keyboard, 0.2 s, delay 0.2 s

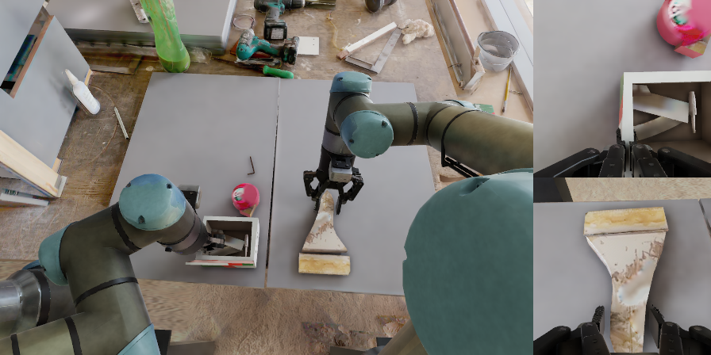R 140 719 289, -6 88 -46, -99 -1 12, 49. L -155 684 176, 3 100 5, 100 -3 -6, 5. Camera 765, -1 89 46, 100 2 0

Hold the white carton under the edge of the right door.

R> r2 z23 L> r3 w1 z17
